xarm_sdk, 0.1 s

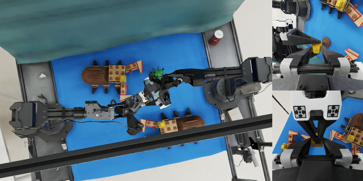R -9 -32 256, -22 64 -73, 95 30 -3, 31. L -14 -16 267, 20 -70 -69, -26 64 -72, 26. Camera -193 47 1399, 20 -3 -98, -18 -98 0
right.set_servo_cartesian([-9.0, -32.3, 256.0, -177.9, -42.7, 106.1])
right.set_gripper_position(385)
left.set_servo_cartesian([-13.6, -16.1, 266.8, -133.5, -3.1, -161.5])
left.set_gripper_position(324)

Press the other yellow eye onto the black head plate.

right.set_servo_cartesian([-9.7, -28.2, 258.0, -177.4, -43.1, 105.6])
right.set_gripper_position(0)
left.set_servo_cartesian([-13.6, -17.1, 268.6, -133.3, -3.3, -161.4])
left.set_gripper_position(317)
